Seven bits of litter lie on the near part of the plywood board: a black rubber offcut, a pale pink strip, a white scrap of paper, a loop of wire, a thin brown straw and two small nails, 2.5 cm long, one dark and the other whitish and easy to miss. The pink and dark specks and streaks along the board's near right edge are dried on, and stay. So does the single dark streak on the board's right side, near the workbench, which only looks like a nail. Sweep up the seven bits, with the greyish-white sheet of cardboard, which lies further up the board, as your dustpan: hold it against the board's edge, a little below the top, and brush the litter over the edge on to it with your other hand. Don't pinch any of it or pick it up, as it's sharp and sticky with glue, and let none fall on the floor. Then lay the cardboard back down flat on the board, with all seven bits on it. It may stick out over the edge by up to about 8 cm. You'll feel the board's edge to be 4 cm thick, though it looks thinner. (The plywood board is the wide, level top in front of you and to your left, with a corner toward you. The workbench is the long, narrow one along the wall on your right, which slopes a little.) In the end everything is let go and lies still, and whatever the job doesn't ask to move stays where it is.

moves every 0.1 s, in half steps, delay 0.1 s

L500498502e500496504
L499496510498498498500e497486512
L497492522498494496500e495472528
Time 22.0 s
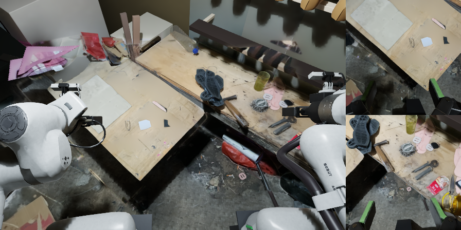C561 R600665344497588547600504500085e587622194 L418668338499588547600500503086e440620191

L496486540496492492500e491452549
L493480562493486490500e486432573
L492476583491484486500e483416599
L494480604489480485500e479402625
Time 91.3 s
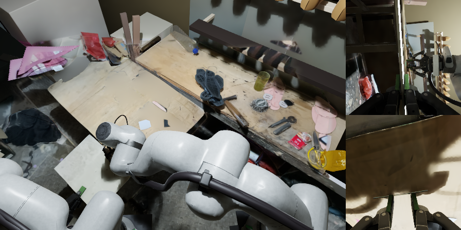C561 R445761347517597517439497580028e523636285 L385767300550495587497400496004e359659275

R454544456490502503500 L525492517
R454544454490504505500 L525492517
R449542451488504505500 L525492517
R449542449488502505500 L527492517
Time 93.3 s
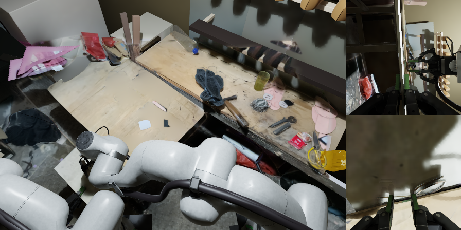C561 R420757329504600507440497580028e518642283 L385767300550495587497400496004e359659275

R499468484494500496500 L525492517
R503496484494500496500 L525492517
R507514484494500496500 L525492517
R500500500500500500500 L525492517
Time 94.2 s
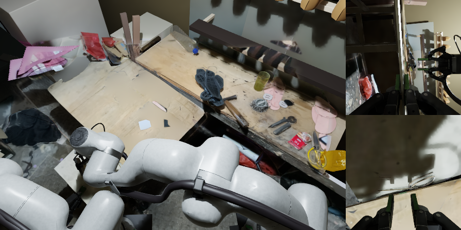C561 R419752330504600507441496581028e519640282 L385767300550495587497400496004e359659275

R500504494 L525492517
R500504494 L525492517
R500504496 L525492517
L525492517
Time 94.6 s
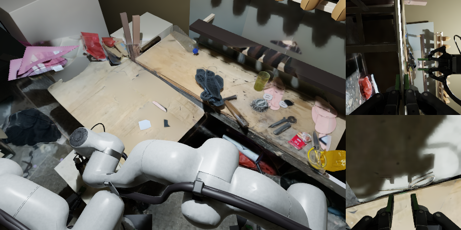C561 R419752329504600507441496581028e519640281 L385767300550495587497400496004e359659275

R502504500 L525492517
R502504502 L525492517
R502504500 L525492517
L525492517
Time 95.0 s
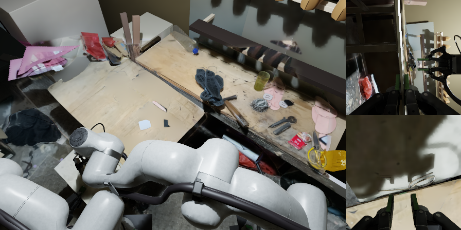C561 R419752329504600507441496580028e519640281 L385767300550495587497400496004e359659275

L525492517
L525492517
L525492517
L525492517
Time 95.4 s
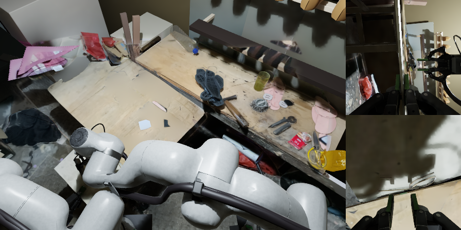C561 R419752329504600507440497580028e519640282 L385767300550495587497400496004e359659275

L525492517
L525492517
R513496521500498500500 L525492517
R528494545502496498500 L525492517
R544494568502494496500 L525492517
R554492581504492496500 L525492517
R556490581504490496500 L525492517
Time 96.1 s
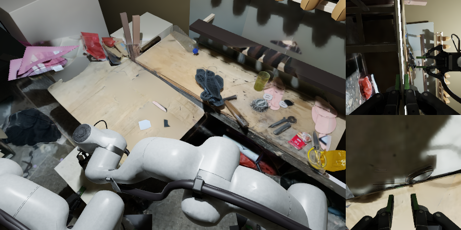C561 R423753337505600508439497579028e520640284 L385767300550495587497400496004e359659275

R560490579504488494500 L525492517
R560490577506486494500 L525492517
R560488575508486494500 L525492517
R560488577508486492500 L525492517
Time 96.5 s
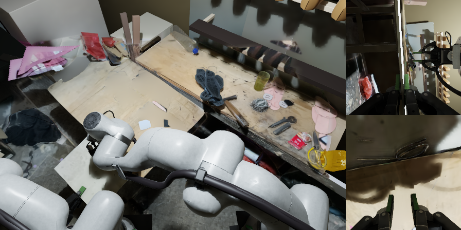C561 R431753349507599509434498575028e522640288 L385767300550495587497400496004e359659275

R562490579510486491500 L525492517
R560492577508484492500 L525492517
R560496579508484492500 L525492517
R560498581508484492500 L525492517
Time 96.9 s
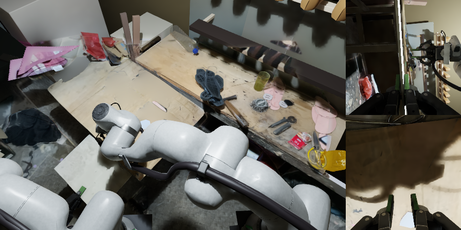C561 R441753362510599512429499570028e525639292 L385767300550495587497400496004e359659275

R558496581510486493500 L525492517
R557500583510484493500 L525492517
R557504583510484491500 L525492517
R554504581508484492500 L525492517
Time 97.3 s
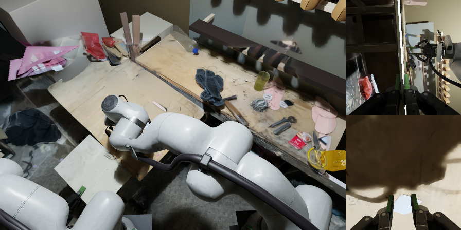C561 R449754374512598515424499565028e527640296 L385767300550495587497400496004e359659275

R552512581508486492500 L525492517
R546518578508488494500 L525492517
R538518570508490496500 L525492517
R529520563508492496500 L525492517
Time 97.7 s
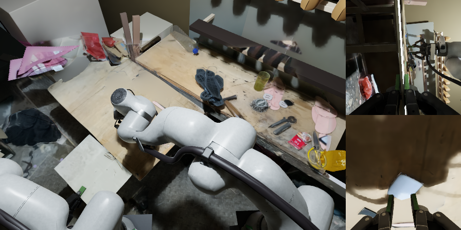C561 R457756384514598517421501562028e529641299 L385767300550495587497400496004e359659275

R517512547506494496500 L525492517
R510508542506494498500 L525492517
R504504540506494498500 L525492517
R504502538506494498500 L525492517
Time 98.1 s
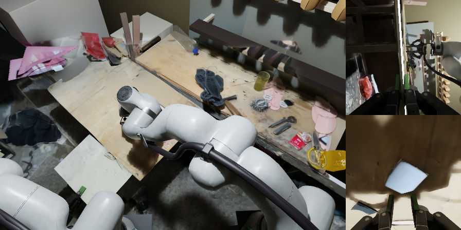C561 R460758388514597517420501560028e529642302 L385767300550495587497400496004e359659275

R504502538506496498500 L525492517
R504504536506496498500 L525492517
R504504536506496498500 L525492517
R504504536506496498500 L525492517
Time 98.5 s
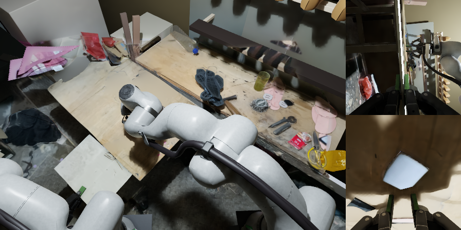C561 R462758390515597518419501559028e530643303 L385767300550495587497400496004e359659275

R502502534506496498500 L525492517
R499502528506496498500 L525492517
R495500524506496498500 L525492517
R493498520506498498500 L525492517
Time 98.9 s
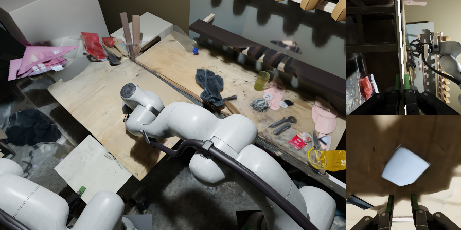C561 R463759392515597518419501559028e530644303 L385767300550495587497400496004e359659275

R493496518506498498500 L525492517
R500500500500500500500 L525492517
R500500500 L525492517
L525492517
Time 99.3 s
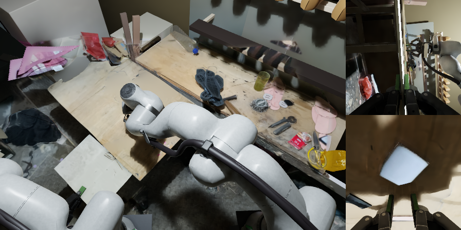C561 R463759392515597519419501558028e530644304 L385767300550495587497400496004e359659275

L525492517
L525492517
L525492517
L525492517
L525492517
L525492517
L525492517
L525492517
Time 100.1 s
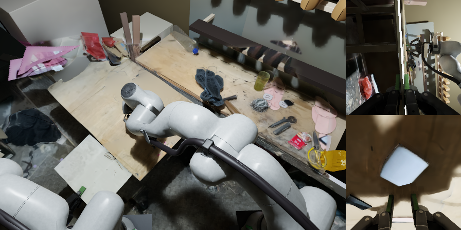C561 R463759392514597518419501558028e530644304 L385767300550495587497400496004e359659275

L525492517
R498502504504500498500 L525492517
R496510506 L525492517
R494518508506500498500 L525492517
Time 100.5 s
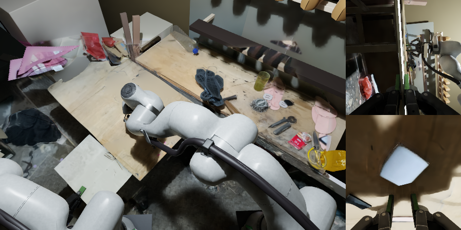C561 R463759392515597519418501558028e530645304 L385767300550495587497400496004e359659275

R493526510506500498500 L525492517
R488526507506502498500 L525492517
R484522499506502500500 L525492517
R480516493506504500500 L525492517
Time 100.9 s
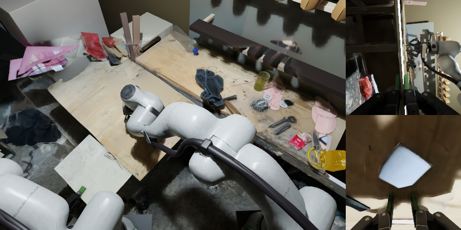C561 R463762393516597519418502557028e530646304 L385767300550495587497400496004e359659275

R479512487506504500500 L525492517
R479514477 L525492517
R476516469 L525492517
R476518459 L525492517
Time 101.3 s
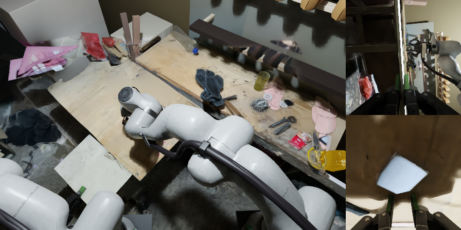C561 R459762390516597521419501558028e528646303 L385767300550495587497400496004e359659275

R473520451 L525492517
R475520443 L525492517
R477522437 L525492517
R476520433 L525492517
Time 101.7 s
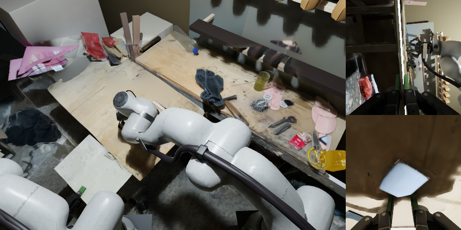C561 R455762385516596522419500558028e526646301 L385767300550495587497400496004e359659275

R476520429 L525492517
R476522427 L525492517
R476522425 L525492517
R478520423 L525492517
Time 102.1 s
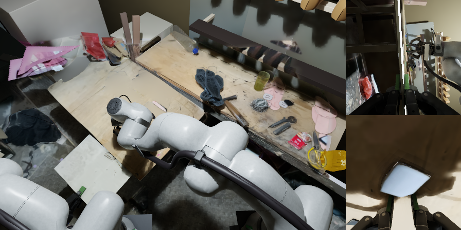C561 R449762378515596524418499557028e524646297 L385767300550495587497400496004e359659275

R478524423 L525492517
R478522421496504500500 L525492517
R478526421496506500500 L525492517
R478524421496506500500 L525492517
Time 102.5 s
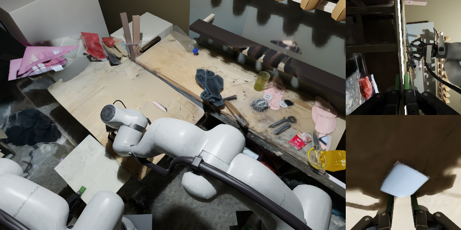C561 R444762371515596524418499557028e522646294 L385767300550495587497400496004e359659275

R478526421494506500500 L525492517
R478526419494506500500 L525492517
R476528421494506500500 L525492517
R474526421494506500500 L525492517
